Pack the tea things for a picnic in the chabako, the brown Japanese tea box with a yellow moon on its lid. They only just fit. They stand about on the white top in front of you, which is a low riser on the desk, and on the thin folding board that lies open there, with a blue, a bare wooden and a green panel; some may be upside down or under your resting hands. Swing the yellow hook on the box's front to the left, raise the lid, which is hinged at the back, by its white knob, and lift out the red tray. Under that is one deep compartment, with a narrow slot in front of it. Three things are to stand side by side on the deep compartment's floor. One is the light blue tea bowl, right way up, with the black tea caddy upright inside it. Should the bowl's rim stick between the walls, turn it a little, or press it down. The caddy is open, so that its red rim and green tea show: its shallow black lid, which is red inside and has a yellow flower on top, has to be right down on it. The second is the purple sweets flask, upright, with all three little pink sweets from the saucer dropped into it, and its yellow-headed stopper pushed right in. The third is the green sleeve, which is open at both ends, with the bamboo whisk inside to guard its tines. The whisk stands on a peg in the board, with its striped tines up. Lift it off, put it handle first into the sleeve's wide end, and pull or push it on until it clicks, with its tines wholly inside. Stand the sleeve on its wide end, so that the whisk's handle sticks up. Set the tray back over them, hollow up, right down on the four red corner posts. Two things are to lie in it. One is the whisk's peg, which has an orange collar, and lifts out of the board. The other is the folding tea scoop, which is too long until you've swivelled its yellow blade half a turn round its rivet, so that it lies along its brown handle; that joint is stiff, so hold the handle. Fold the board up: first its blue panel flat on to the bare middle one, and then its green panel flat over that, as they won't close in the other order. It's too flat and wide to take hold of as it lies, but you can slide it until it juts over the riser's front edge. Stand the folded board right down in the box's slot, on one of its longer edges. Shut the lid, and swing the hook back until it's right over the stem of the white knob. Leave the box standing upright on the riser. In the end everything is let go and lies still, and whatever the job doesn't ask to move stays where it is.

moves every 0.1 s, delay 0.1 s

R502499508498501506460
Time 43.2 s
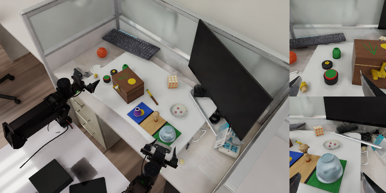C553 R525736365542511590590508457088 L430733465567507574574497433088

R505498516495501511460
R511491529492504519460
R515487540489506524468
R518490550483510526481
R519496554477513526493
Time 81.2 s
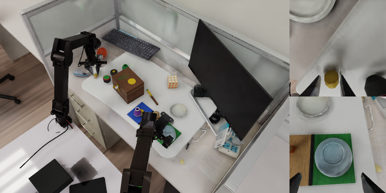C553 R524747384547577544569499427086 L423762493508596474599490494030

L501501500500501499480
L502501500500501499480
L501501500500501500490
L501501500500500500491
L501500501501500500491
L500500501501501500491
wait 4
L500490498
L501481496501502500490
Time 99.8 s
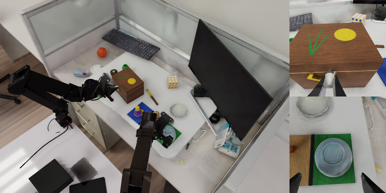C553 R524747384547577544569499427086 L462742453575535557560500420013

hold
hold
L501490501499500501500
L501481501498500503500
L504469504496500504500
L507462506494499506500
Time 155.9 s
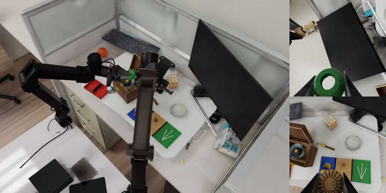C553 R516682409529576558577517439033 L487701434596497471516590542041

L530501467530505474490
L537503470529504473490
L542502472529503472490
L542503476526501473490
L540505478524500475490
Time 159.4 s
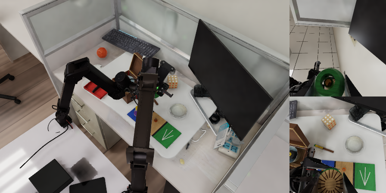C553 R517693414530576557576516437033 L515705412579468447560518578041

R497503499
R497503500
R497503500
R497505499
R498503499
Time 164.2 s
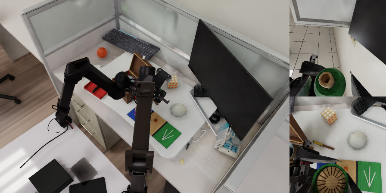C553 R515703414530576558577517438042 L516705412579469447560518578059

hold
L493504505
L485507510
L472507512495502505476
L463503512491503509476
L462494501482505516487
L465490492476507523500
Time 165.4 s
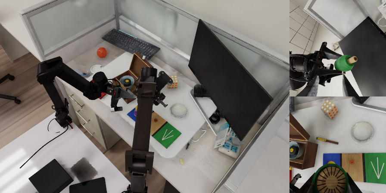C553 R512706412520581556566532431042 L488712411586484451542577549036

R482515489496517536490 L487521494485501514500
R482515489493517536490 L494511497492500508500
R482516489490516536490 L498504499496501503500
R481516489487514535490 L499502499
R481513489486513535490 L499502499
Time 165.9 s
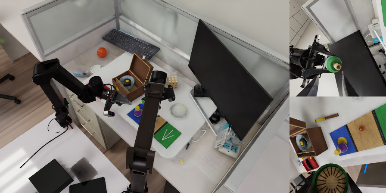C553 R505713407487587547521549415042 L484718409587489453530589535036

R483510490487509528490 L499502498
R486508492489506522490 L499502498
R490504495494503513490
R494501497497502506490
R496500498499500503490
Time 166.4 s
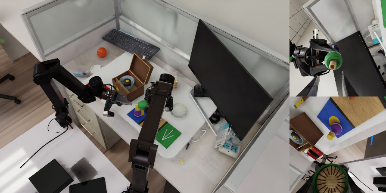C553 R501717404464586537496538408042 L484719409587489452530589534036

R497500498
R497500498
R497500498
R497501499
hold
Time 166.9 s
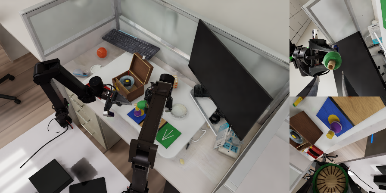C553 R500716404462585537495538407042 L484719409587489452530589533036

hold
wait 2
L506499496501500500500
L511498493
L513498494502500499500
L509500497
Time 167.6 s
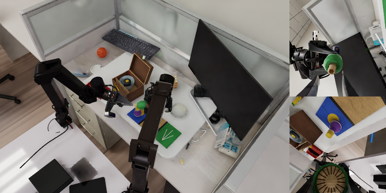C553 R500717404462585536495537407042 L486718407586489451530589533036

L508500497
L508498497
L508498497
L508499497
L507500498
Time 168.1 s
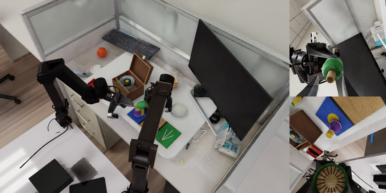C553 R500717404462585536495537407042 L489718405586489450531589534036

L506500499
L506499499
L504499499
L502500500
L502500501500499500464
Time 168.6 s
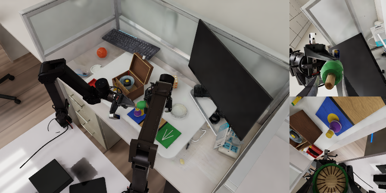C553 R500717404462585536495537407042 L491718404586489451531589534036

L502500501500499500464
L501499501501499500479
L501499501501499500488
L501499501500499500488
L501499501500500499488
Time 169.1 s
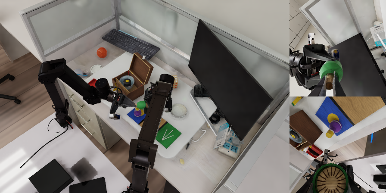C553 R500717404462585536495537407042 L491718404586490451530589535012

hold
hold
hold
hold
hold
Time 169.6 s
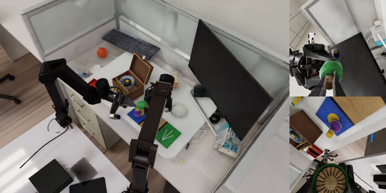C553 R500717404462585536495537407042 L492718404586489451531589535012

L497501500
L494502500
L493502500
L492502501
R502500500 L492503501
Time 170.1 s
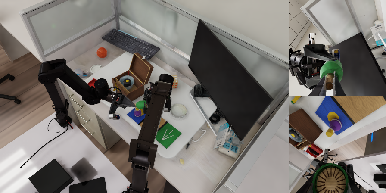C553 R498716404461585536496537407042 L490718405586488451532588535012

R503500499 L493504501
R505501499 L495504501
R506501499 L496504500
R506502499499501497490 L497505500
R506502499499501497490 L498505500
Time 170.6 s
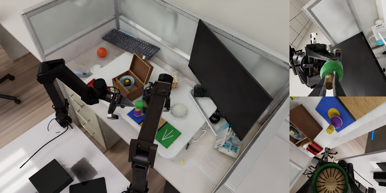C553 R498716404460584536496538407042 L489718405586488451532588535012

L499501500
R498500500
R498500500
R498500500
R499500500500500501523
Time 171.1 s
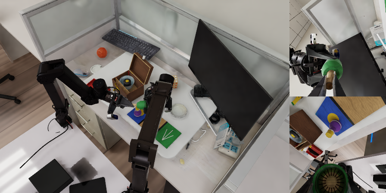C553 R499716404462585536496537407042 L488719405586489451531589534012

R499500500500500501523
R498499501500500501515
R497499501
R497499501
R497499501
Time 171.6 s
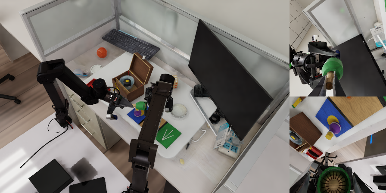C553 R500717404463586536495537407062 L488719404586489450532588534012

R497499501
R502491497
R507483493
R514477483502498497500
R520477476504495493500
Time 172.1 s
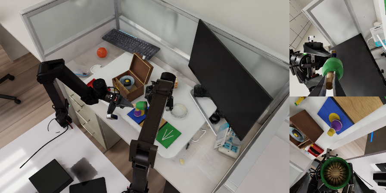C553 R501712402462585537495538408062 L488719405586489450531589534012

R523492470510489482500 L499499504495498506490
R524509468514485472500 L499497508490496511490
R527518470515483466500 L500496514482494519490
R530518474515482464500 L500497519476492525490
R531518474512483462500 L500497521473490527490
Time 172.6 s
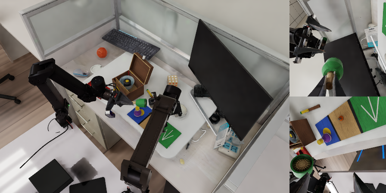C553 R511714387483587546526549417062 L487716408590495457516596522012

R531517473510484461500 L500499520472489528490
R532517472506485460500 L499500520472488527490
R533517471503486460500 L498499520472487526490
R532516472500488461500 L498499521472484525490
R531515473498489462500 L498499521472482524490
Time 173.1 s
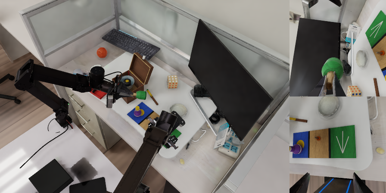C553 R523724372520581555569528433062 L487713418595518474477595480012

R525509480498492470500 L497500521473481522490
R519505487498495478500 L496502521473480522490
R512500494499498487500 L496503521474479521490
R507498498499500493500 L497505521474478520490
R505497501500500497500 L496508521475477520490
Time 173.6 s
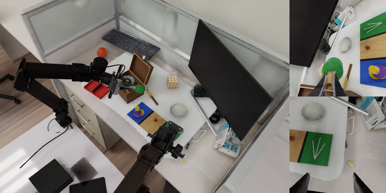C553 R531728363541572556580501440062 L486712429590542492463567436012

R504498501 L496508521475476520490
R503498501 L496510521476475519490
R502497501 L495512520476475519490
R502498501 L494514520477473519490
R502499501 L494514520479472518490
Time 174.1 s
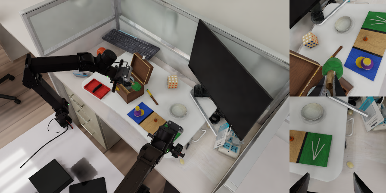C553 R531728364542572556581499441062 L485715439574567505480528406012

L494515521482470517490
L494515522484468517490
L494515522486467516490
L493515521488467515490
L493512517491473512490
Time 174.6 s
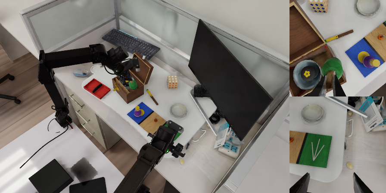C553 R531728364542571556581499441062 L483722449549586515524504403012

L493509513494479510490
L495505506497488505490
L497502502499495502490
hold
hold
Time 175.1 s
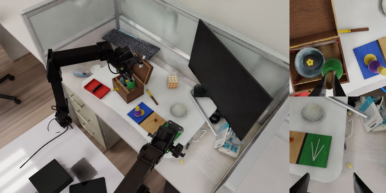C553 R531728364542571556581499441062 L482724454536591520546501411012

hold
L499503501497499501490
L499506502496499501490
L499508501496499501490
L500509499
L500510498
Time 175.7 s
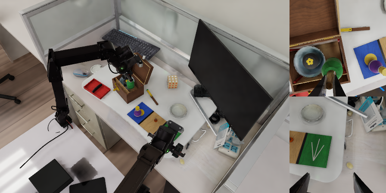C553 R531728364542571556581499441062 L481726454534592517547499412012

L501511498
L501510497
L500509495
L501508497
L502509498
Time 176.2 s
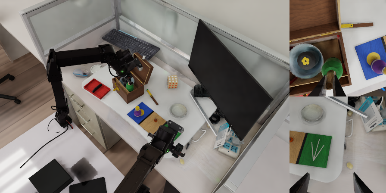C553 R531728364542571556581499441062 L480732454533593517548499412012

L502515499
L502520499
L502520499
L502517499
L501514500
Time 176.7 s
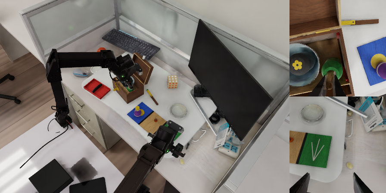C553 R531728364542571556581499441062 L480740454533593517548499412012

L501511500
L502508499
L502507499
L501508499
L501508499
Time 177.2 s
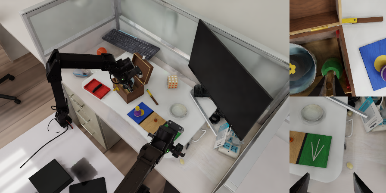C553 R531728364542571556581499441062 L480745453534593517548499412012

L501507499
L501507499
L501505499
L501502499
L501502499
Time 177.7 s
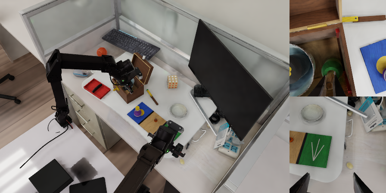C553 R531728364542571556581499441062 L480747453534592517548499412012

L501502499
L501502499
hold
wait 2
L500500500500500500514
L500500500500500500512
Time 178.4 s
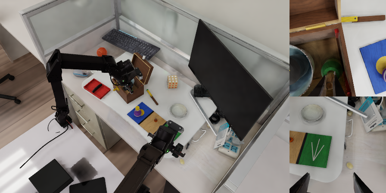C553 R531728364542571556581499441062 L481747453534592517547498412013

L500500500500500500509
hold
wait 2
L500490500
L500480500
L499471496500504500518
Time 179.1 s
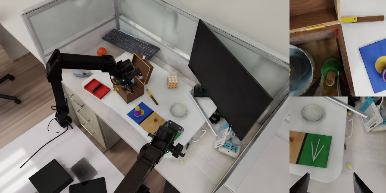C553 R531728364542571556581499441062 L481746453534592516547498412023

L498467492500509501518
L498477479499522501509
L499489468499534500500
L500497462498541499500
L501497463499542497500
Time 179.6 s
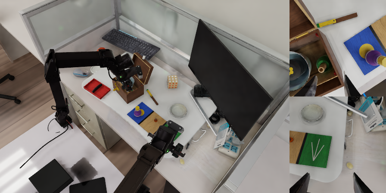C553 R531728364542571556581499441062 L482736446538592505520497402041

L501496463500542494500
L501496462500542492500
L506504464500537491500
L512514465500532491500
L513518475500520493500
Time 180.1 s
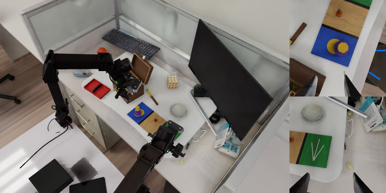C553 R531728364542571556581499441062 L483737429541589479459497409041

L513518485500509496500
L508509494500503498500
L504502497
L501499499
hold
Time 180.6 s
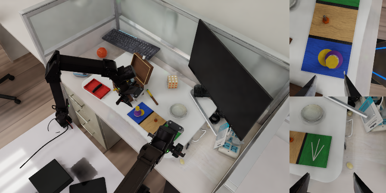C553 R531728364542571556581499441062 L487743424541587474448499415041

L501499499
L501499499
hold
L501499499
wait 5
L503505497
L506511495
L504509496
L504509497500500500500
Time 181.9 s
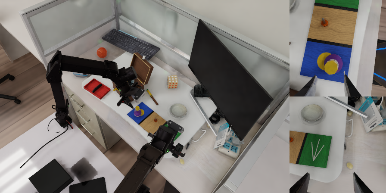C553 R531728364542571556581499441062 L489745423542587473447499415041

L504509497
L504511496
L503509497
L503507499
L503507499500499500500
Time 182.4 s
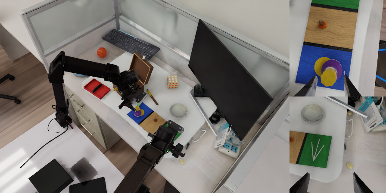C553 R531728364542571556581499441062 L491749421542586472446499416041

L502508499
L502507499
L501506499
L500504500
L499503500
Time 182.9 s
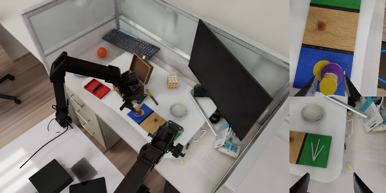C553 R531728364542571556581499441062 L492751420543586472446499416041

L499502501500499500469
L499502501500499500469
L499501501500499501482
L499501501500499501489
L499501501500499501489
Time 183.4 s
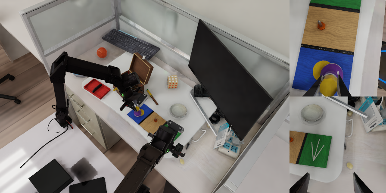C553 R531728364542571556581499441062 L492751420543586472446499416022

L499501501500500500489
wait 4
L499491500
L499481500
L499461506501498500490
L500446512501497499490
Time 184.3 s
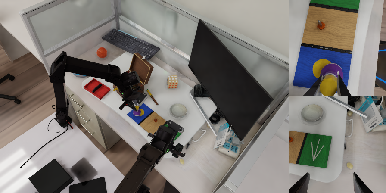C553 R531728364542571556581499441062 L491748421541587472446498416022

L498440524500495499490
L494442534500494501490
L492463549499491501490
L492484559499489501490
L493504560499489501490
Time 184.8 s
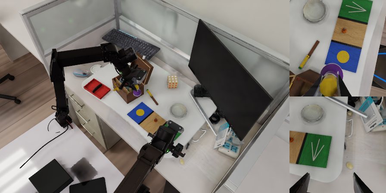C553 R531728364542571556581499441062 L491724438546586478457500409022

L496509554499490500490
L499509536499494499490
L502507523500497498490
L503501509500500497490
L503499502
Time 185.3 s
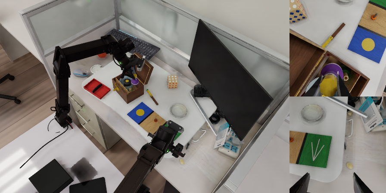C553 R531728364542571556581499441062 L488729458547587485471499404022

L503498499
L503497500
L503497499
L502497500
L501498500
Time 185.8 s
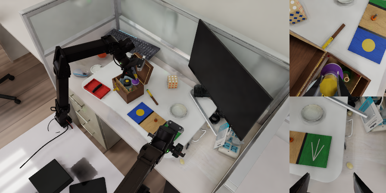C553 R531728364542571556581499441062 L489729458548586484470499405022

hold
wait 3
L500502502499499499490
L500505503498499498490
L500507503
L500507501
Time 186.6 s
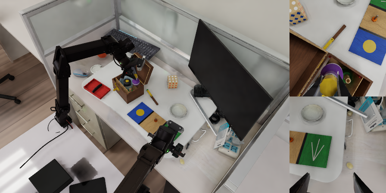C553 R531728364542571556581499441062 L489730459549585483471498404022

L501507500
L502508500
L503509501
L503510501
L502513500
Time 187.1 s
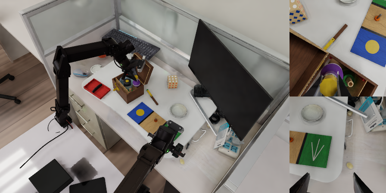C553 R531728364542571556581499441062 L490733460550585483471498404022

L501514499
L500519499
L500523500
L501523500
L502519500
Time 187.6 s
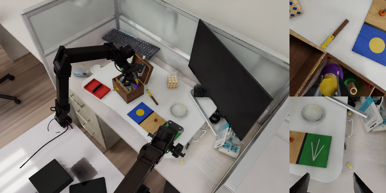C553 R531728364542571556581499441062 L490742460550585483471498404022

L501516500
L500513500
L500511500
L500510500
L500510500
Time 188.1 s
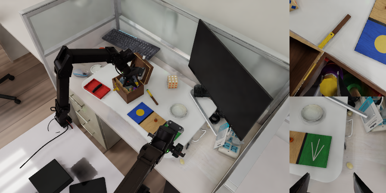C553 R531728364542571556581499441062 L490748460550585483471498404022

L500509500
L500508500
L500508500
L499506499
L499504499
